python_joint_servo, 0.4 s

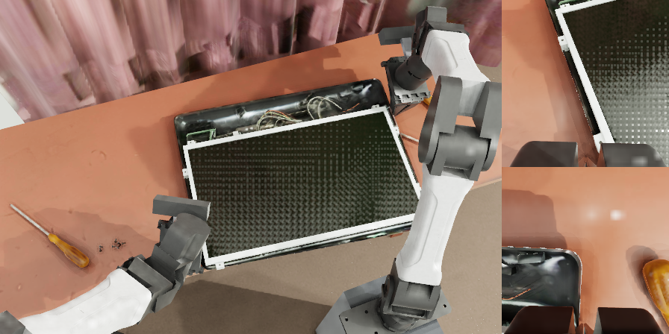R joints -29 126 99 -53 -12 -19, 380 -493 22, 24 10 -97, -13 -98 -14, 0. L joints -56 97 48 -2 -19 -21, 242 16 15, 60 -31 -74, -48 -88 -2, 0. Camera -71 4 973, 41 -15 -90, -35 -94 0
right.servo_j([-0.505, 2.206, 1.736, -0.930, -0.207, -0.339])
right.gripper.move(0.000)
left.servo_j([-0.981, 1.700, 0.833, -0.034, -0.329, -0.361])
left.gripper.move(0.000)

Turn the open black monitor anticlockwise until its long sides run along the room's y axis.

right.servo_j([-0.465, 2.197, 1.728, -0.932, -0.276, -0.297])
left.servo_j([-1.018, 1.708, 0.879, 0.010, -0.249, -0.406])
